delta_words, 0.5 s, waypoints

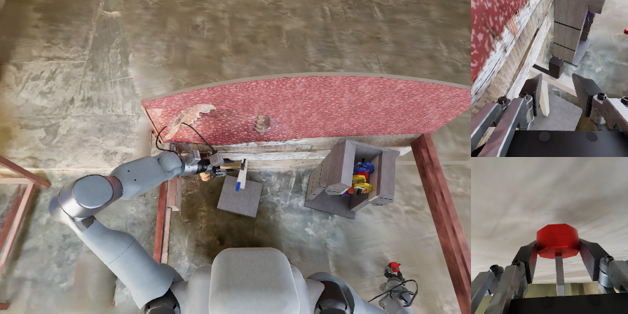R 802 1503 53, 46 72 53, -76 1 65, 49. L -8 1080 436, 79 57 22, 27 0 -96, 38. Camera 1549, 0 91 40, 100 0 0

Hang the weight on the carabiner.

R left 29 up 29 away 34 tipaway 1 ccw 2 tipright 1 close 43 L right 0 close 1
